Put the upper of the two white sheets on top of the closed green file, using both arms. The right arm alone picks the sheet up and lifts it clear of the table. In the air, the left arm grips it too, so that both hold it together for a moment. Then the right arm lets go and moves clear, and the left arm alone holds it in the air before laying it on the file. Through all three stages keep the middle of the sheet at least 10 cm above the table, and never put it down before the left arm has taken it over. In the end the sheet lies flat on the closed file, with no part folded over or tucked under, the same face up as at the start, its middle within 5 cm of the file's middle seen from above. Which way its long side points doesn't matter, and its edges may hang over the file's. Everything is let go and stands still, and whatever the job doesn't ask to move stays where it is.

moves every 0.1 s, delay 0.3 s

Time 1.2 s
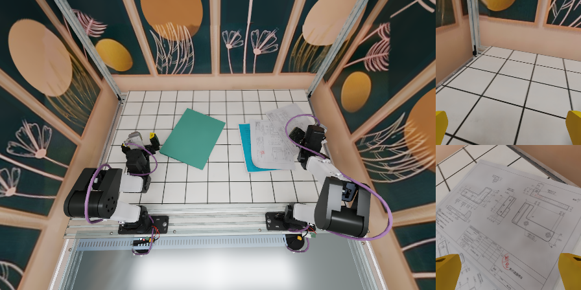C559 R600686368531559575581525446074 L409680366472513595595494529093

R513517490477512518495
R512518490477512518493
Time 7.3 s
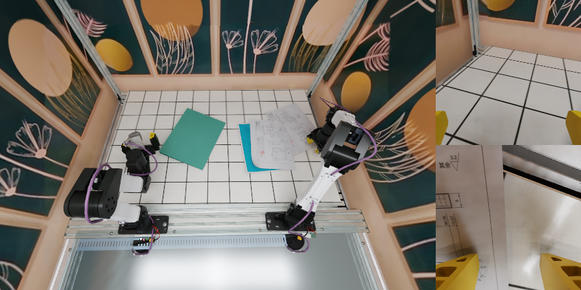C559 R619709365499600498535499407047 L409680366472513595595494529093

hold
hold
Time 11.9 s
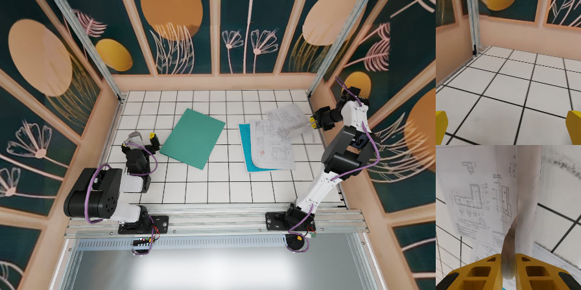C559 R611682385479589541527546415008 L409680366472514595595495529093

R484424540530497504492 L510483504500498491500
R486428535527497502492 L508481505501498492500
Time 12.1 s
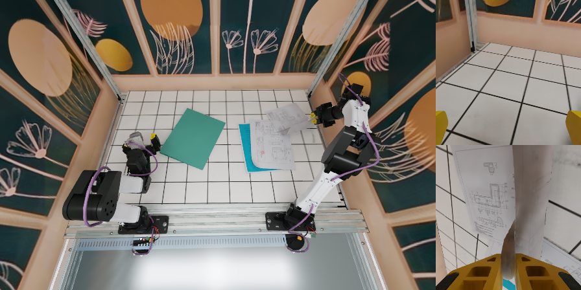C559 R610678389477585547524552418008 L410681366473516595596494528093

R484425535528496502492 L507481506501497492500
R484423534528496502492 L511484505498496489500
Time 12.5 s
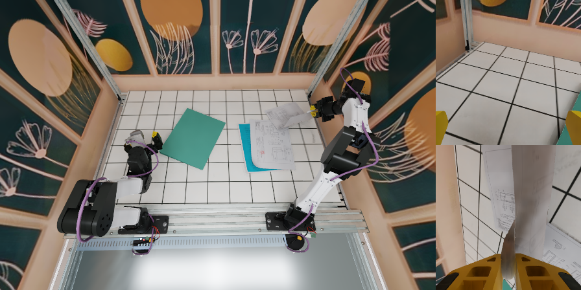C559 R609672396475578558520563425008 L413677366474517595595489528093

R487433523523496501492 L505485503499496491500
R486429526525496502492 L511482503498496489500
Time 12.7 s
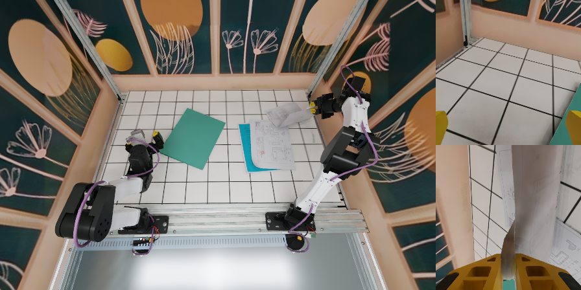C559 R608668399474574562518567428008 L416676366475520595595486528093

R482417527528496503492 L519475504497496484500
R483421524526496501492 L516476504498496486500
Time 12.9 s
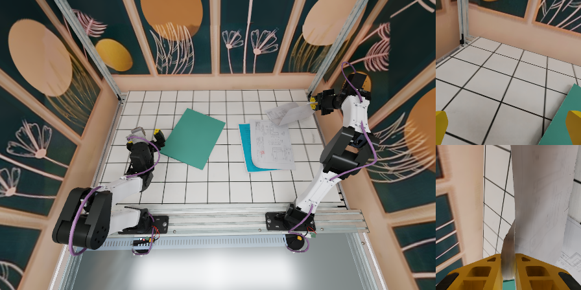C559 R607664402473570566517571432008 L418674367476522594594482529093

R484430518523495500492 L508481502499496490500
R482422517524496500492 L510483500496494487500
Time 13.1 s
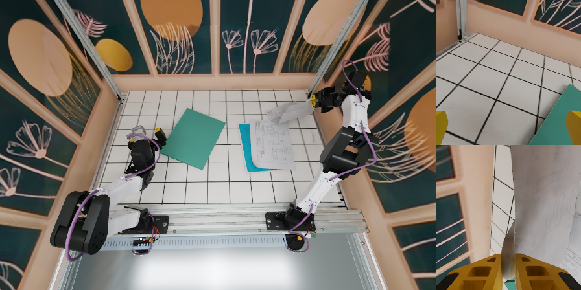C559 R606661404472566569515574435008 L420673367476525594593478529093

R485428513522496500492 L508488500496495489500
R486431511521495499492 L507482502499496491500
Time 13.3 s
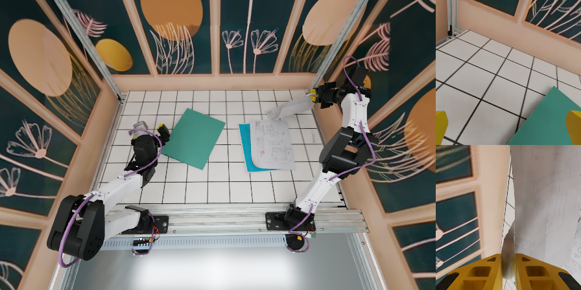C559 R605656408472562573513578439008 L424668368479526594592471528093

R474425505523497498492 L512476501499495487500
R475431502521497498492 L509481500499496490500
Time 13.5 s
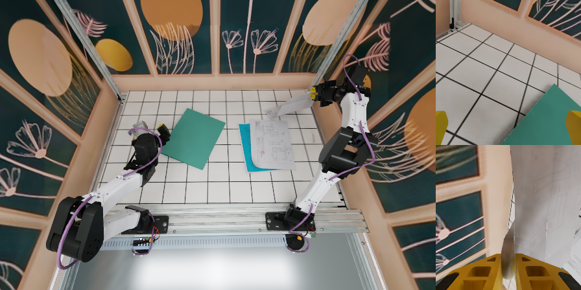C559 R604654409472559575511580441008 L425669368479531593590469531093

R463420498523499498492 L520468503499496484500
R472427498521499497492 L511476501499496488500
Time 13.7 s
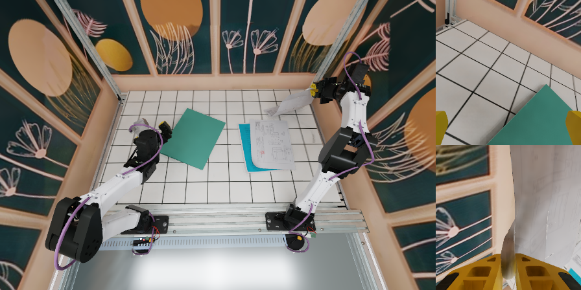C559 R604651411471557577510582444008 L427667369480533592588465532093

R469433494520502497492 L515475501498495486500
R466439492519504497492 L516477501496495485500
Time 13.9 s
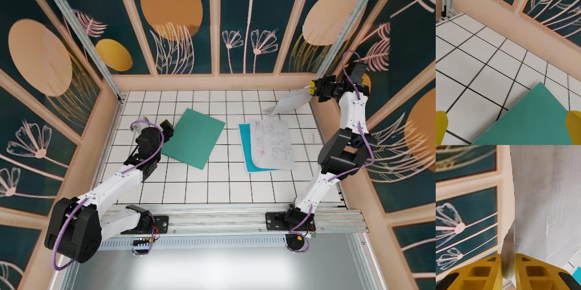C559 R600647411471553579509584447008 L430665369481536592586461533093

R460442488518506497492 L521475501495495483500
R468442492518504496492 L514482501496496487500
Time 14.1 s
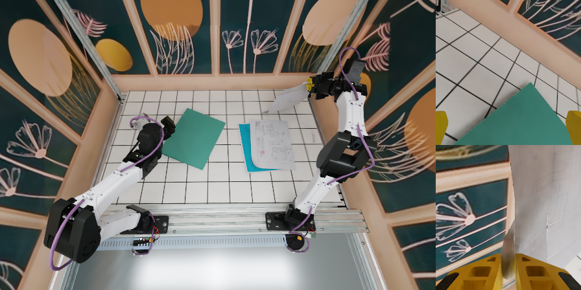C559 R595642411471550582508586450008 L433661370484537591583455533093

R469441492519504496492 L514486500495496488500
R470444490519505497492 L516488500493496487500
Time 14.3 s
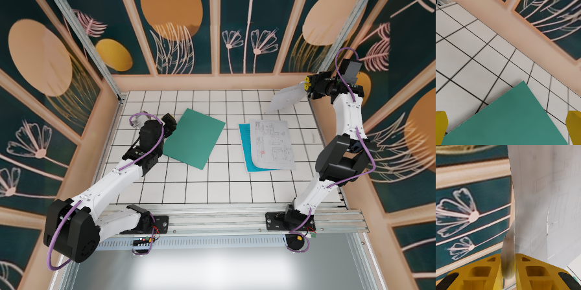C559 R590641409473549583507587451008 L436657370486540591579449534093

R463450486518506497492 L524480502493497484500
R455449485518504498492 L526475503495497482500
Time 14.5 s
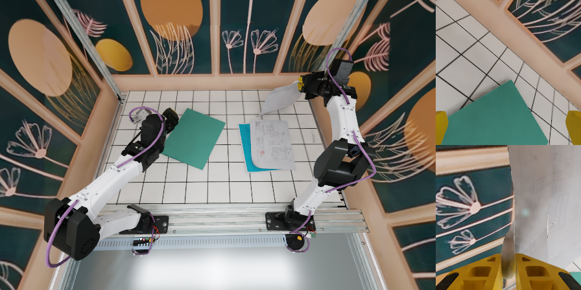C559 R583637408475547585507588453008 L439653370488542590574443536093

R455448485519504498492 L525477501494497482500
R459449485519505498492 L526481500493497482500
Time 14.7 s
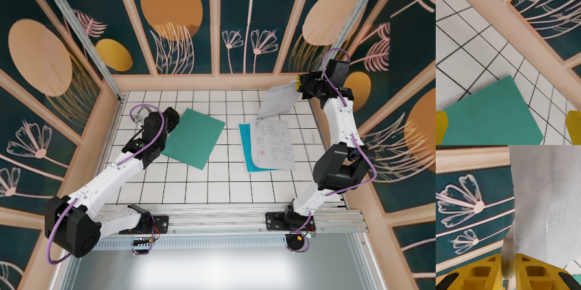C559 R580637407478547586506588453008 L442651371489545589571441538093

R475451490518505499492 L519489499493498486500
R475452490518505499492 L519489499493499486500
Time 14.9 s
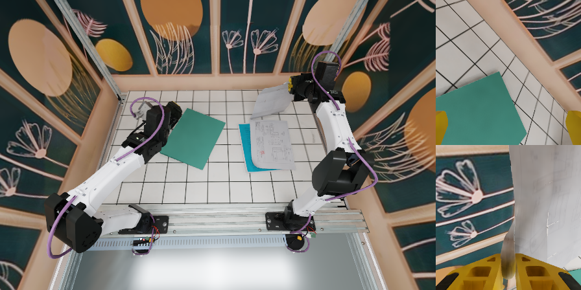C559 R571637404479546586507589454008 L446646372492546588565435540093

R472453489518506500492 L520487499493499485500
R464454484518506500492 L526481501493499483500
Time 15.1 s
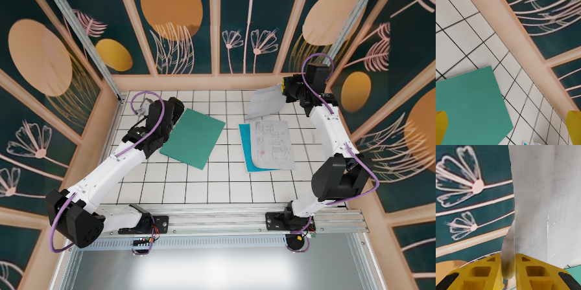C559 R564636402480545587507589456008 L450643373495548587559431542093

R470452487518503501492 L522484499495499487500
R473451487518504502492 L521485499495499487500
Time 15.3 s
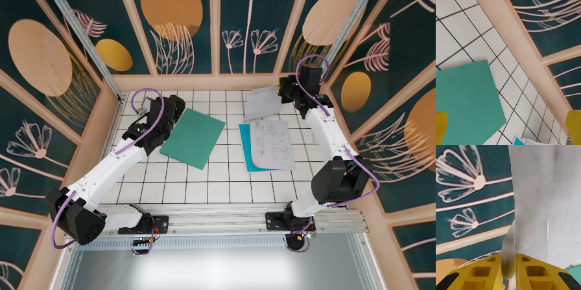C559 R560636401483544588507590457008 L452641373498551586554428544093

R474452487518506502492 L522487498493499486500
R467454484518507502492 L526482501493499484500
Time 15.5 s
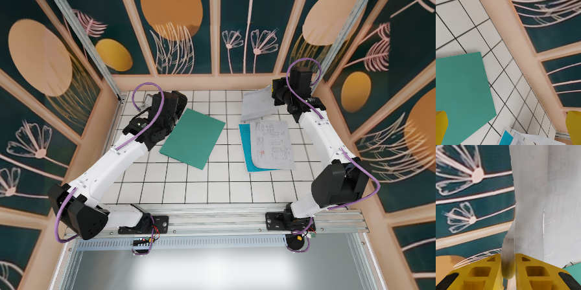C559 R553636399484543589508590458008 L456638374502552585548425545093

R471454486517504503492 L521485500495499487500
R474453487517505504492 L520486498494499487500
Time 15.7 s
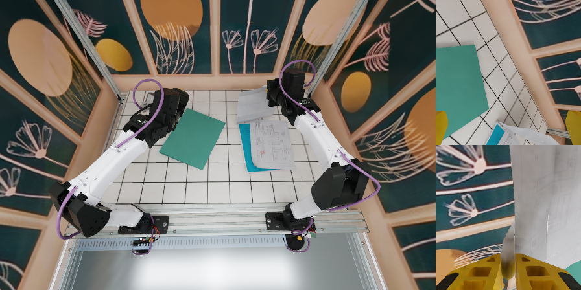C559 R548636398488541590508591459008 L459635374505554584542423548093

R476453487517506505492 L522486498493499486500
R469454484517507505492 L527481500493500483500
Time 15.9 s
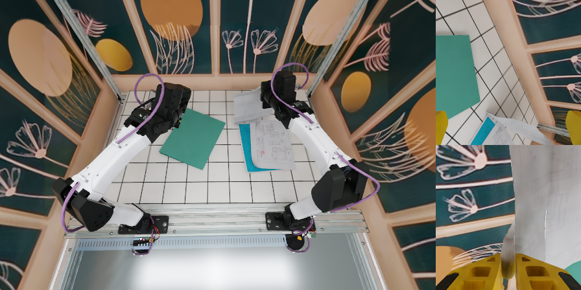C559 R541636396488540591510591461008 L462632375508555583537421548093

R473457486515504505492 L521486499495500487500
R475459487515505505492 L520488498494500487500
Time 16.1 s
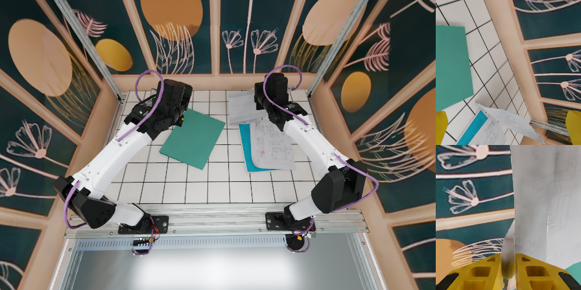C559 R537635395490539592509592462008 L465630375511556582532420550093

R475461489514507506492 L521488498493499487500
R468462488514507506492 L526483500493500485500
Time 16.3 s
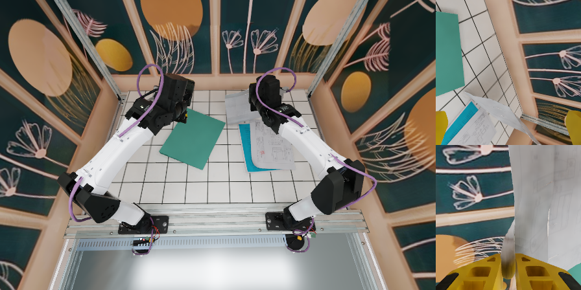C559 R530634392491536593510593464008 L469626375515556582525418551093

R471464490513504506492 L520488499494500488500
R475463494513505506492 L516492497494500490500
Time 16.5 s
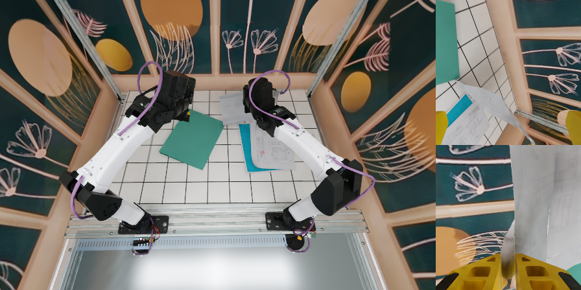C559 R527633390493535594509594466008 L471625376518556581520418553093

R481459496514506507492 L513495497495500492500
R480457496514505508492 L514494498495500493500
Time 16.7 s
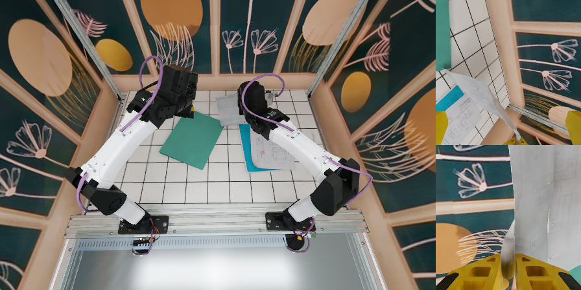C559 R520633387494533594510594467008 L475621376522556580514417554093

R478458494513503508492 L513495498496500494500
R482459495512503508492 L511495499496500494500
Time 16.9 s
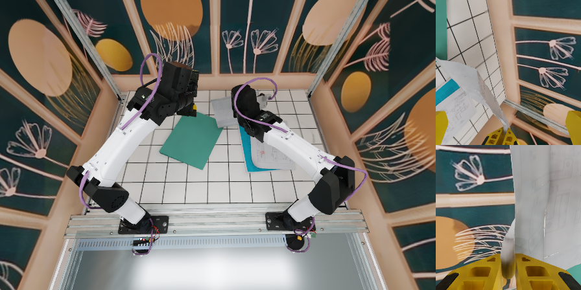C559 R517634386496532595511594468008 L476620376524556579510418556093

R487460498511503508492 L509498498497500496500
R489461498511503508492 L508497498497501496500
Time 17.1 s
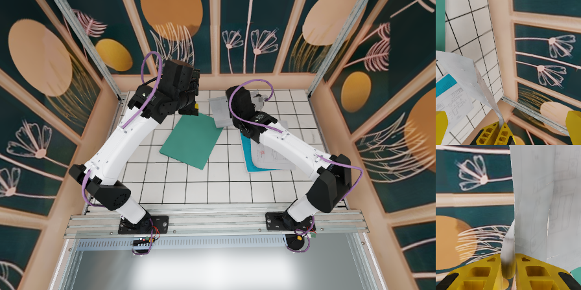C559 R513634385498530595511595470008 L478619376526557578507418557093

R489463498510502508492 L508498498497501497500
R489464497510501508492 L508497499498501497500
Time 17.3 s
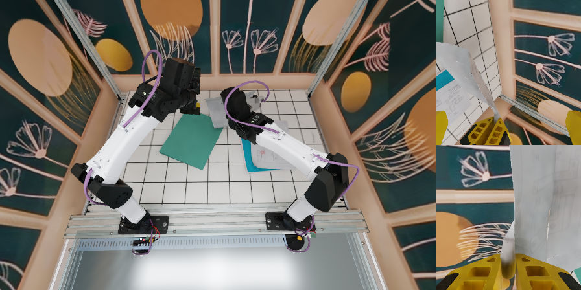C559 R511633385499529596510595471008 L479618376527557578505418558093

R488464497510501508492 L508497499498501497500
R488464498510501508492 L508498499498501497500
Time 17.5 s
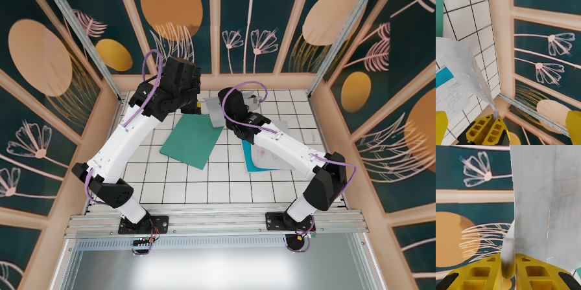C559 R509633384500528596510595472008 L480618376528557577504419558093

R489464498509501508492 L507497499498501497500
R492464499509500508492 L506498499
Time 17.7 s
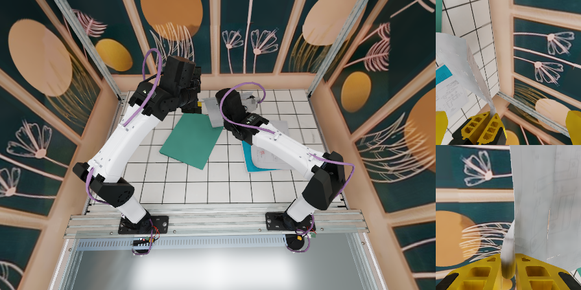C559 R508633384501528596510596472008 L480617376529557577503419559093

R495464499509500508492 L505499499
R497466500508500508492 L505500499
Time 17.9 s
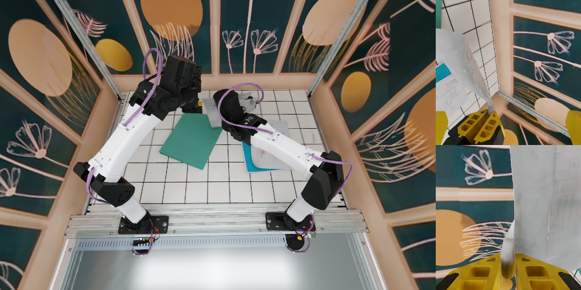C559 R507632384501527596510596473008 L481617377529557577502419559093

R496466500508500508492 L505500499
R496466500508500508492 L504500499
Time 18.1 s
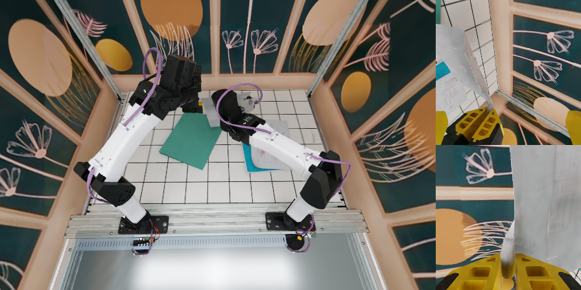C559 R506632383502527596509596473008 L481616377530557577501419559093

R496466500508500508492 L503500498
R496467499508499507492 L503499499
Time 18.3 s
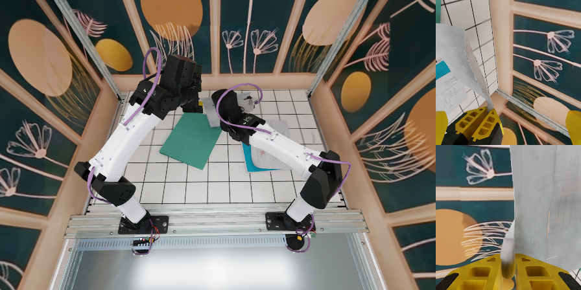C559 R506632384502526596509596473008 L481616377530557577501419559093

R496468499508499507492 L502500499
R496468499508499507492
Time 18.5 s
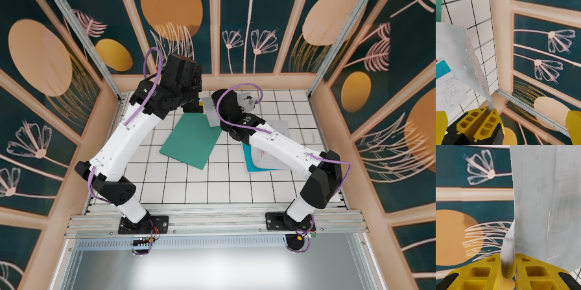C559 R506632384502526596508596474008 L482616376530557576501420560093

R496468499508499507492
R496468499508499507492
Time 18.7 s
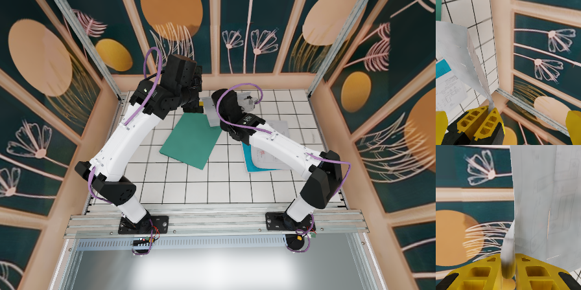C559 R506632384502526597508596474008 L482616376530557576501420560093

R496468499508499507492
R496470499507499506492
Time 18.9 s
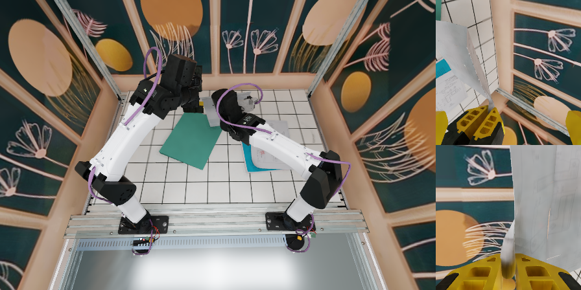C559 R506632384502526597508596474008 L482616376531557576501420560093

R498476499506499505492
R500485499504500502492
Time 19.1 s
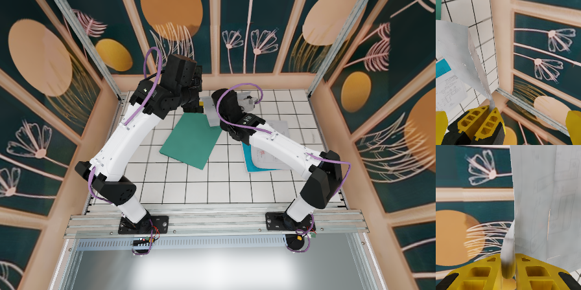C559 R506630384502525597507597475008 L482616376531557576501420560093

R501492498
R501493498
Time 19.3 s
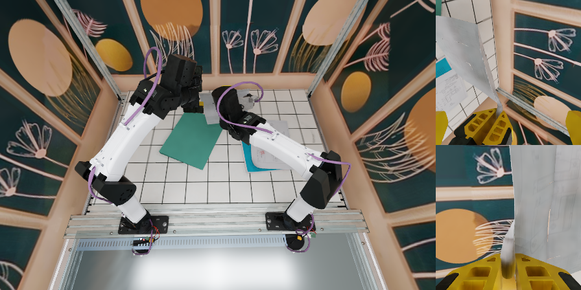C559 R505627384501522598504598478008 L482616376531557576501420560093

R501494498
R501494498
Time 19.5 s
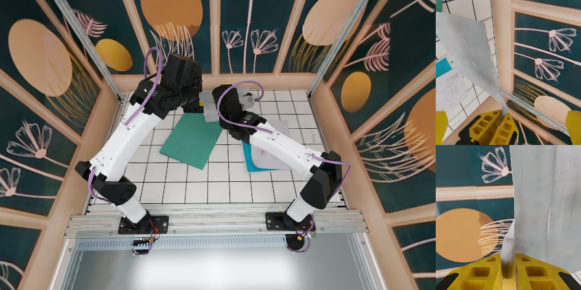C559 R505625384500520598502598480008 L482616376531557576501420560093

R501494498
R501494498
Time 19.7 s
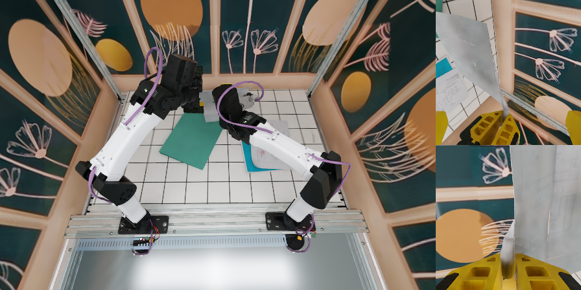C559 R505625384501520598502598480008 L482617376531558576501420560093

R501495498
R501495498
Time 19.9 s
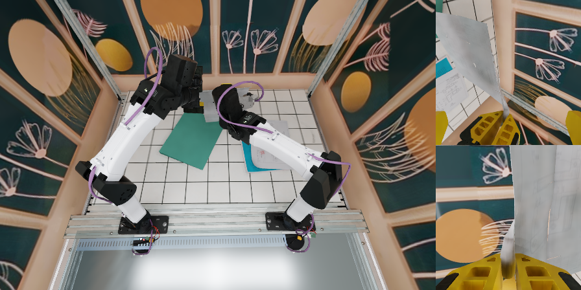C559 R505625384501520598502598480008 L482617376531557576501420560093

R501495498
R501495498
R501495498 L501502503
R501495498 L502504506
R501495498 L504510514
R501495498 L506514520
R501495499 L507516526
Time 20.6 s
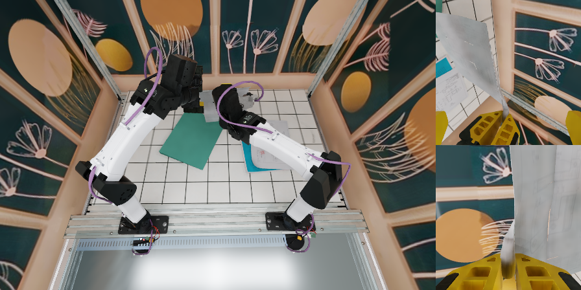C559 R505625384501520598503598480008 L482617376531558576501420560093

R502495499 L507516527
R502495499 L504513525
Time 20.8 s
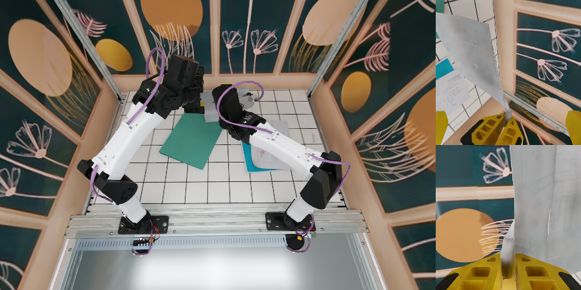C559 R505625384501520598503598480008 L483619377530559575502421561093

R502495499 L502512523
R502495499 L502512520
